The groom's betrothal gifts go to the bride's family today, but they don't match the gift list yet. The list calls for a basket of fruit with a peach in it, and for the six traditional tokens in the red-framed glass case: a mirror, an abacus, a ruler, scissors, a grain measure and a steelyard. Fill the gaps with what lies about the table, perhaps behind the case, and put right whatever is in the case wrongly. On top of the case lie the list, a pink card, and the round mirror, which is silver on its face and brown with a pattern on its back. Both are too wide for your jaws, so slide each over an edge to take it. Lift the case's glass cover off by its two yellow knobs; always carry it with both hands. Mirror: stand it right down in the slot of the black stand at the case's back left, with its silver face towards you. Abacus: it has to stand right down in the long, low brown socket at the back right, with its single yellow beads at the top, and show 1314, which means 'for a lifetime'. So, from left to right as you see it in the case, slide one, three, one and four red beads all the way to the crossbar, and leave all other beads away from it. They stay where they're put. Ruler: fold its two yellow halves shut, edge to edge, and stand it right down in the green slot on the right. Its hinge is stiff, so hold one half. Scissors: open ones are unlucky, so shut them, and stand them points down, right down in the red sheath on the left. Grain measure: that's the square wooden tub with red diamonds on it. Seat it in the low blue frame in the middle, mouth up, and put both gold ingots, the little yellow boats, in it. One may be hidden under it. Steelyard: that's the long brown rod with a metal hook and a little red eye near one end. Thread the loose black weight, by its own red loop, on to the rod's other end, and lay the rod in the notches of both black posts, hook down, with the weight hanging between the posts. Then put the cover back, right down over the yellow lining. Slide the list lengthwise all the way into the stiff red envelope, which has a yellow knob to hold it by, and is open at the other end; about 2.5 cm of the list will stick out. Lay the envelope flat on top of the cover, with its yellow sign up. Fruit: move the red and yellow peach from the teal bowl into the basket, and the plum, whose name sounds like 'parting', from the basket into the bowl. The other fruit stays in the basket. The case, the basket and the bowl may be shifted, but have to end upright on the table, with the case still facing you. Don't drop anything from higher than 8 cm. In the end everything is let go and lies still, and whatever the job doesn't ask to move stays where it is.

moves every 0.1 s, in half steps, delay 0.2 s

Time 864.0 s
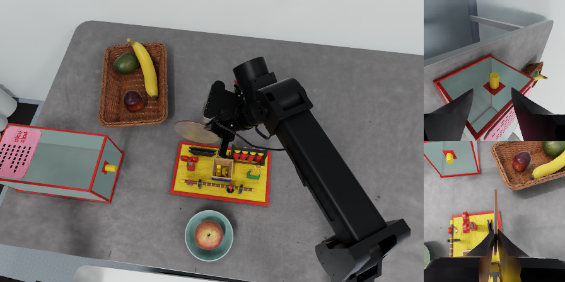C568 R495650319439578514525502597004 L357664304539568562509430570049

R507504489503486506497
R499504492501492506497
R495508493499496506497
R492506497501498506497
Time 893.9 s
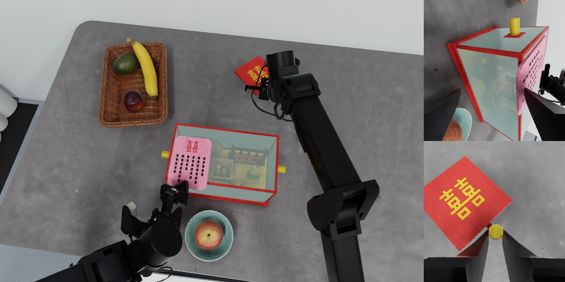C568 R545676362507583555599501486016 L482664282531560574523420555084

R492464469490472501490 L500482498
R492464465492472501490 L505482505513500494500
R487464453490466501490 L506480513525498487500
R489468461490470503490 L508478513523498487500
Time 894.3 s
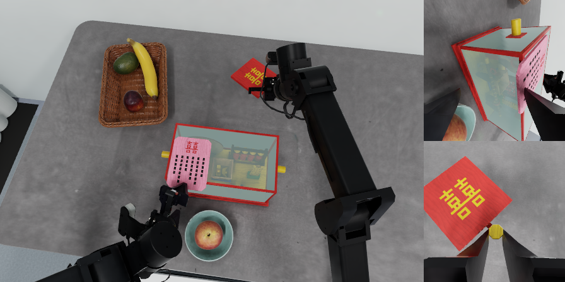C568 R544668356497586550600502503016 L481664281530562572526422556084

R489462459495470505490 L510474517527498487500
R488464447491464505490 L510472519534498484500
R489468457495470505490 L508474517528498485500
R489466453496468504490 L510468517530498482465
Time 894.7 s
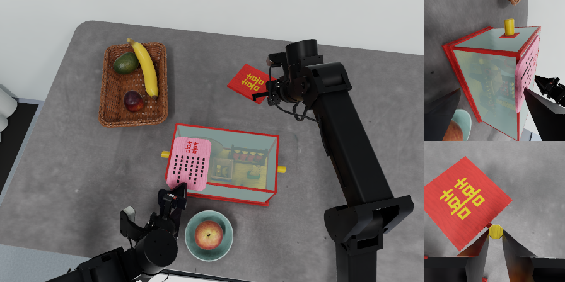C568 R542661349487588545598504521016 L481664282533551579522414546084

R487466443495464507490 L510468517534498482466
R487472453495470507490 L508470513530498484479
R486470449497468508490 L507470511531500486495
R485472437497464508490 L507470511534500484500
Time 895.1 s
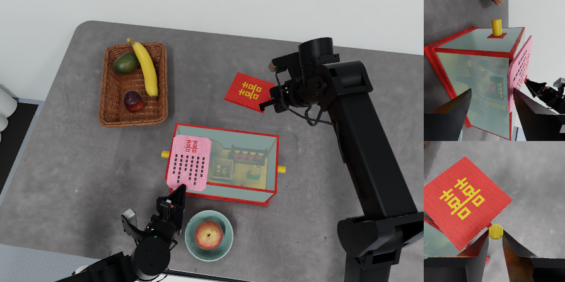C568 R540653340475589539592508539016 L482662284536534587514406531053

R486474445499470508490 L505468509528500485500
R484470446501468510490 L505464509526498485500
R482472436501464512490 L505468509526498485500
R485476443499470512490 L501470508523498487500
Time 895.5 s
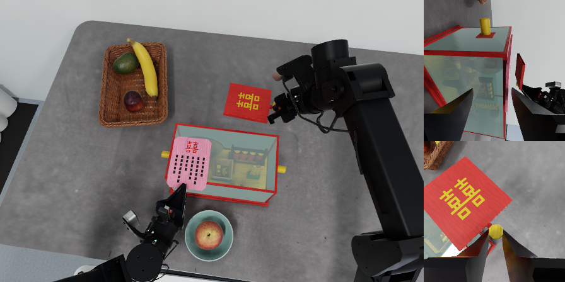C568 R538647331465587534583512555016 L483660285539518590509402516050

R485474441501470512490 L501466506521498488500
R484478431504466514490 L501472506519498490500
R485480437504470514490 L498478504515498490500
R483476438506470515490 L496480502509498493500
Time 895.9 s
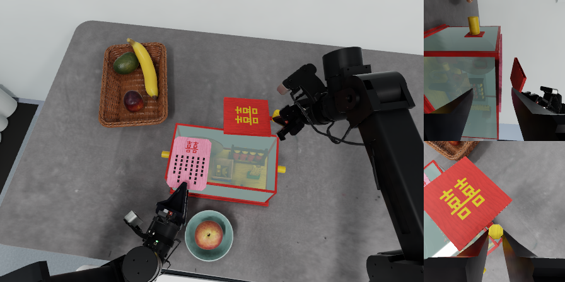C568 R536643320454584527571516569016 L484658286539507592504400505050

R482478436506468515490 L498482502505500495500
R483478440506470515490 L498488502
R484482446506476515490 L498490502
R486488451504480514490 L498490500
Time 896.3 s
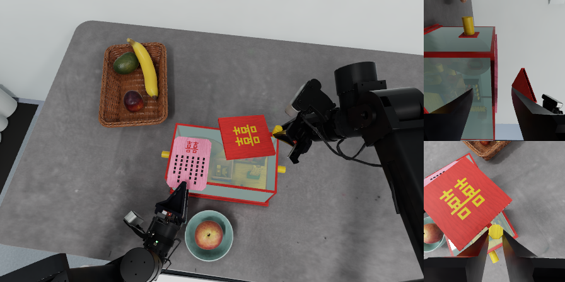C568 R535639310445580522558518580016 L484657286539502592502400501050

R489488461506482513490 L500492500
R490488469503486512490 L500494500
R491490473503488510490
R491492475501490508490
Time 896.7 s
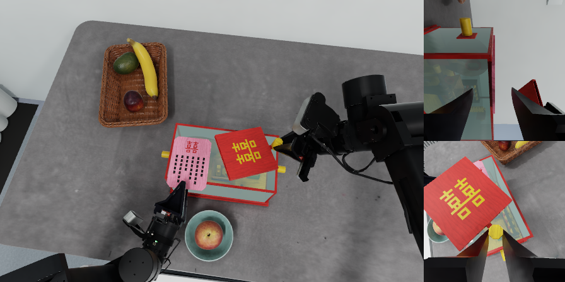C568 R533636302437575518546518587016 L483656286539501592501400500050

R491492477501490508490
R491492477501490508490
R491492475501492508490
R491494477499492508490
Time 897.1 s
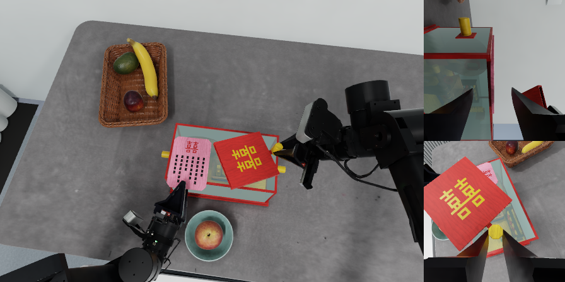C568 R532635299434573517541516590016 L483656286539501592501400500050

R492494485499494508490
R495496489499496506490
R495496491498498504490
R495496493
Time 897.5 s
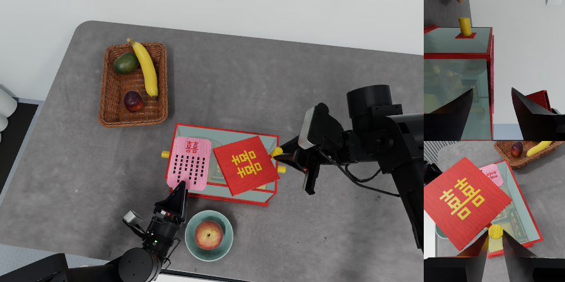C568 R532635296432572516538516591016 L483656286539501592501400500050

R495496493
R495498493496498504490
R495498493
R497498494
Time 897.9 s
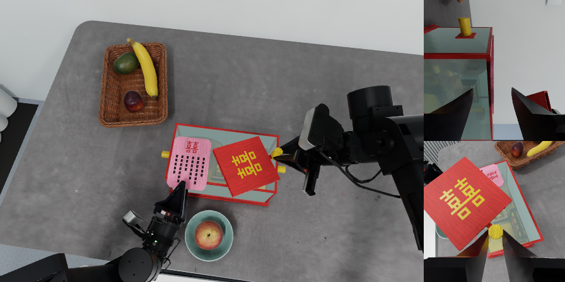C568 R532635296432571516538516591016 L483656286539501592501400500050

hold
hold
hold
hold
